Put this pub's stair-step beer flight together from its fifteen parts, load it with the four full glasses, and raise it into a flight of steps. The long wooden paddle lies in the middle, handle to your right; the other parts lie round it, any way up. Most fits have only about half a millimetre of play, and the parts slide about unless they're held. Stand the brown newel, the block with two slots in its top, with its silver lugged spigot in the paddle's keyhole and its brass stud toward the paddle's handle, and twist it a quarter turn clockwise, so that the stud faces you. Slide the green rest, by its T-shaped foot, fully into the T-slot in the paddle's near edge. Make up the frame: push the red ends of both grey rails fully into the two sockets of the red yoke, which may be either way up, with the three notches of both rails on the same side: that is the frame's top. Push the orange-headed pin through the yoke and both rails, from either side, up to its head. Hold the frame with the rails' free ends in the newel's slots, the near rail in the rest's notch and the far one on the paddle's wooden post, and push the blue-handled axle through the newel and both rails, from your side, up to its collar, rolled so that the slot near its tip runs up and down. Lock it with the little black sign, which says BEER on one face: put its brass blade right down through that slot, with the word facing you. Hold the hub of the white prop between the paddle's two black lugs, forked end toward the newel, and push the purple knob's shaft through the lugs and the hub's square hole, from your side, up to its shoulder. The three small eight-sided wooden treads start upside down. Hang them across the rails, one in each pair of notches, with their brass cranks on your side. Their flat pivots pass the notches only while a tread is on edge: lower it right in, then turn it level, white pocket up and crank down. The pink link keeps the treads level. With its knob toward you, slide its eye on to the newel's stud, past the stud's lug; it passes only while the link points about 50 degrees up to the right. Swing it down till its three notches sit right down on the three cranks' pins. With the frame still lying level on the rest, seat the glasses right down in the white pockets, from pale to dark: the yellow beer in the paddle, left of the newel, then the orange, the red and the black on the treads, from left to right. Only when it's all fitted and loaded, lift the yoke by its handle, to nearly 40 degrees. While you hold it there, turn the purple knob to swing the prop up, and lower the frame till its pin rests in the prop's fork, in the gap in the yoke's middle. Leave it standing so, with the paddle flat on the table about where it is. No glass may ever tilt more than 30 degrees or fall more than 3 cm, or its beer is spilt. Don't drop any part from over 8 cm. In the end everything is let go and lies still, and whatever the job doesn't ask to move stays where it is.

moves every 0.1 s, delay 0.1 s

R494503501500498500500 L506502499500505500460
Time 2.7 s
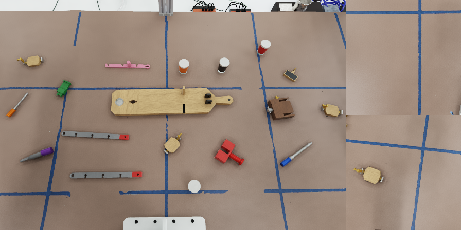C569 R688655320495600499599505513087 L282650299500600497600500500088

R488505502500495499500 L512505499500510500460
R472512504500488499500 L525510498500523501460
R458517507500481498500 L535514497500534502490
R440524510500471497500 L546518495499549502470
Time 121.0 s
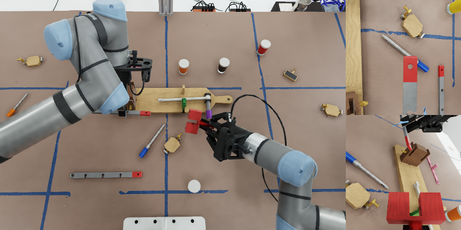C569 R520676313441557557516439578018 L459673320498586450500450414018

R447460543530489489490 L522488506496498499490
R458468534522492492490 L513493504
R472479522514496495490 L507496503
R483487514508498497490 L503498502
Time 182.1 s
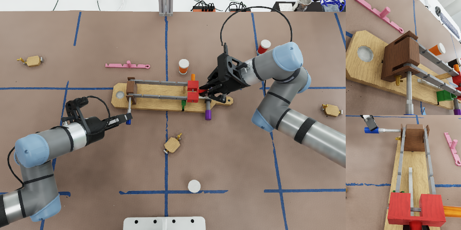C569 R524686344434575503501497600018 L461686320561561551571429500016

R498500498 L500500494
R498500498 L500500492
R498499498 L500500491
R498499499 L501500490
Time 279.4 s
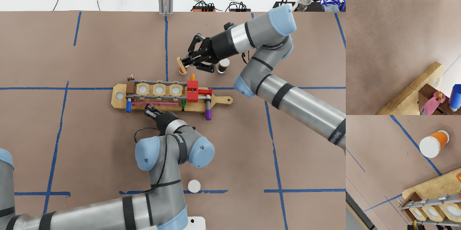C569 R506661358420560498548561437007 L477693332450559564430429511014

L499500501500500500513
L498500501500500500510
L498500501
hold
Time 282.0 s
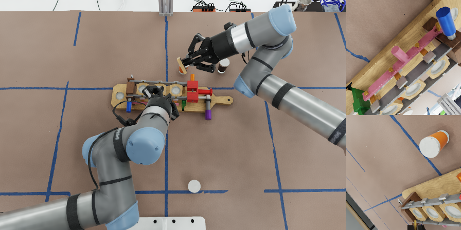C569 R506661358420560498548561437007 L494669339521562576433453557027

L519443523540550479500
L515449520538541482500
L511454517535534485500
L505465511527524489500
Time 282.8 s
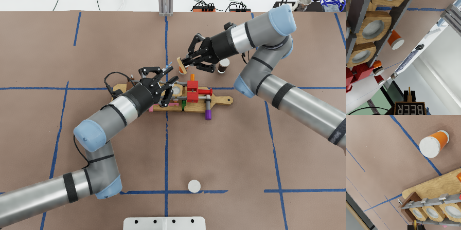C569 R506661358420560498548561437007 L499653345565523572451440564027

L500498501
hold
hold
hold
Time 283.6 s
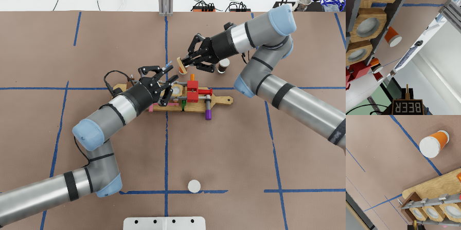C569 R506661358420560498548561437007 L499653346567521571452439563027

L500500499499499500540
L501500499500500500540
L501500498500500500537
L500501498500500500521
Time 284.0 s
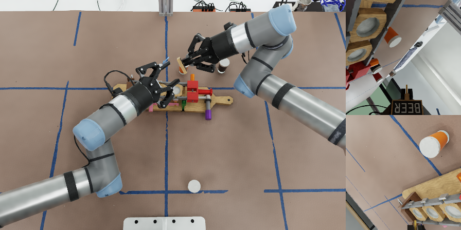C569 R506661358420560498548561437007 L499653346566522572451439563061

L500501499500500500508
L500500500500500500508
L500500500
hold
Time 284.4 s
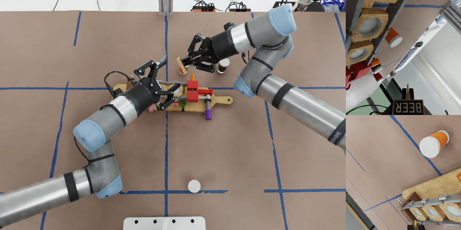C569 R506661358420560498548561437007 L499653346566522572451439563076

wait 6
L502501503
L504502505
L512504513501501499500
L519506521501502498500
L522507524
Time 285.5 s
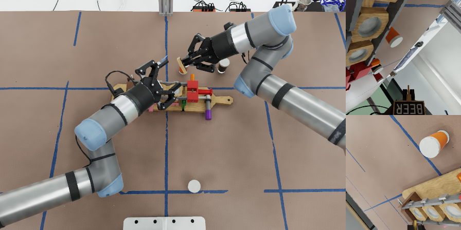C569 R506661358420560498548561437007 L501653347566521572452439563075

L524507526
L519505521
L515503517
L510502511
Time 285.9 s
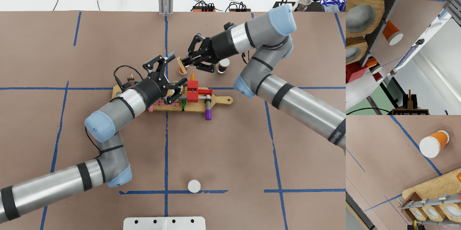C569 R506661358420560498548561437007 L506655352568520571452439563075

L506501507
L503500504
L501499503
hold
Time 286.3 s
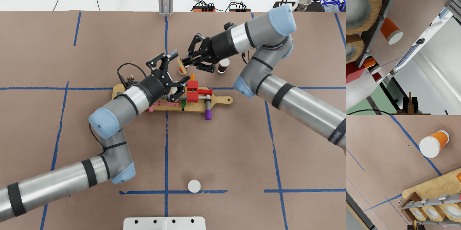C569 R506661358420560498548561437007 L508656354568520571452439563075

hold
hold
hold
hold
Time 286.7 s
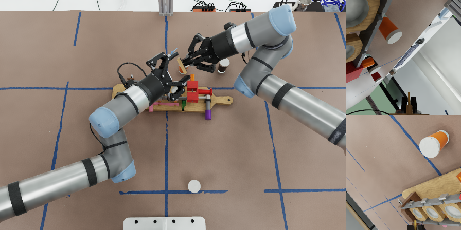C569 R506661358420560498548561437007 L508655354568520571452440563075

hold
L500501499500500500460
L500501499500500501460
L500501499500500500460
hold
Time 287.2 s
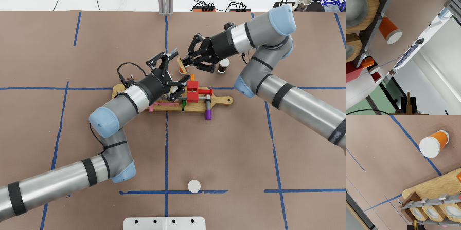C569 R506661358420560498548561437007 L508655355568520571452440563069

L500501499500500500460
L500501500500500500460
L500501500500500500460
L500500500500500500460
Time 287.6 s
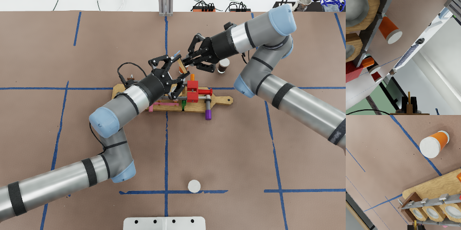C569 R506661358420560498548561437007 L508655354568520571452440563052

hold
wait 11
R500500500500500500517
R500500500500500500517
R500500500500500500517
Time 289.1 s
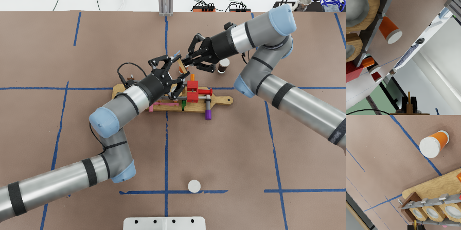C569 R506661358420560498548561437007 L508655354568520571452440563052

R500500500500500500517
R500500500500500500506
hold
hold
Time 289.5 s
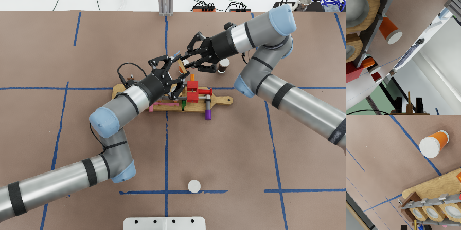C569 R506661358420560498548561437024 L508655354568520571452440563052

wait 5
R501498500
R503497500
R509492501
R516488501
R522485502 L499501500
R525483502 L498501500499500500490
R522484497502498499500 L489503501494496500490
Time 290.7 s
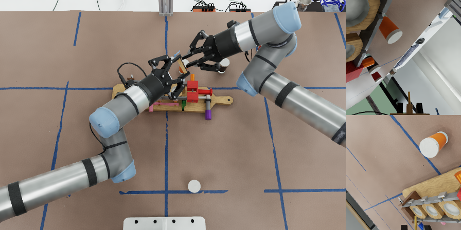C569 R508658358420560497548561437024 L508655354568520571452440563052

R518487492504497499500 L481505503488493499490
R513489477512491497500 L465510505477484497490
R509490463519486495500 L451513507469477494490
R507490441529477492500 L438516508461467491490
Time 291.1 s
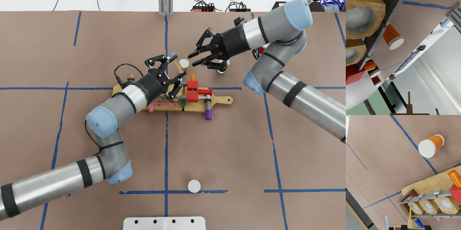C569 R513655356421561497551563441024 L504657355564526572447446566052

R505490423537470489500 L428518509457459489490
R505491409542464487500 L423519509457451487490
R506492400544460485500 L419519509458445487490
R506495395544456483500 L420520509464443487490
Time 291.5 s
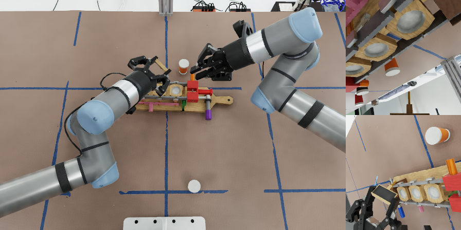C569 R514652340426568499565571473024 L488661357544547576424474560052

R507497393543454482500 L421521508469443488490
R507498391541451481500 L431523506477451490490
R508500391539449481500 L440524505483459492490
R508504392538445480500 L457522503490472495490
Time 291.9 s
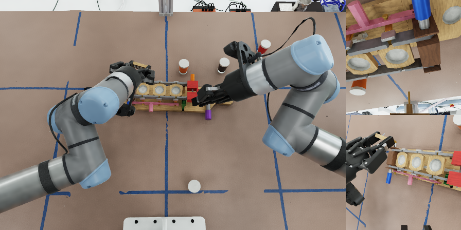C569 R515652314437578500575561525024 L470666359515566574403496523052

R508509394536443479500 L471519502494482497490
R508521399534440479500 L483514501497490499490
R508531404532438479500 L491509501498495500490
R508547414528441480500 L495506501
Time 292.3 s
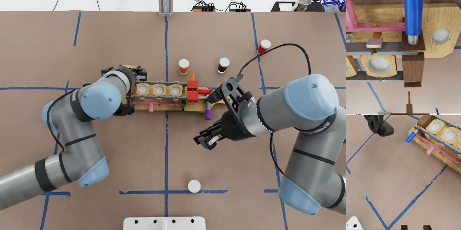C569 R516654289451587499560534573024 L462671360504570571400500505052

R507560423525444481500 L497504500
R506567437520454484500 L499502500
R505570448515462487500
R504561461510473491500
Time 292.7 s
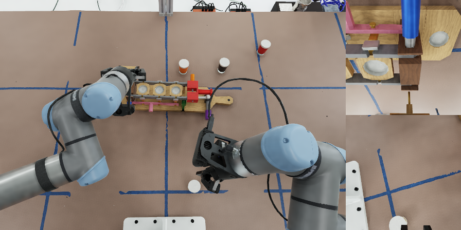C569 R518667270466594500523509597024 L461672360503571571400500504052

R504552472507481494500
R502535482504489496500
R502522490502494498500
R501512495501497499500
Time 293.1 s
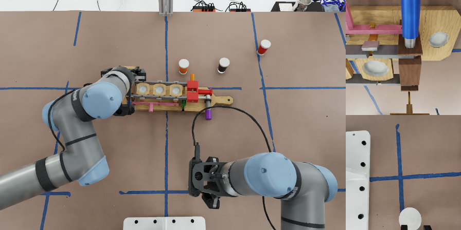C569 R518679263471596501505501600024 L461672360502571571400500504052

R501506497
R501504499
R501502499
hold
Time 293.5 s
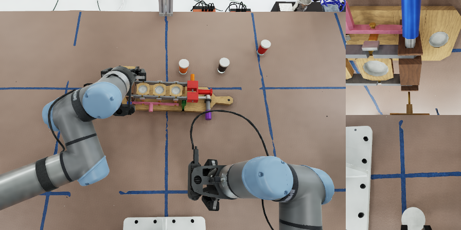C569 R518681262472596501503500600024 L461672360502571571400500504052

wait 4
L500501500
L499502499
L499503499
L499504499
L499505498
L500505499
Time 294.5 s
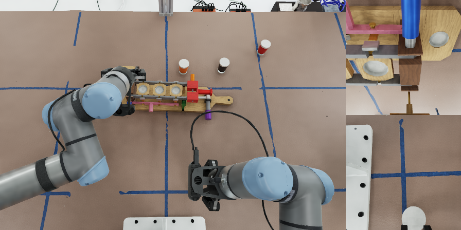C569 R519682262472596501503500600024 L461672360503571571400500504052

L500505499
L500504499
L500504499
L500504499
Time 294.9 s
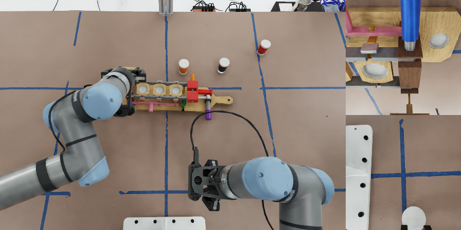C569 R519682262472596501503500600024 L461673360502571571400500504052

L500504499
L500505499
L500505500
L500505500
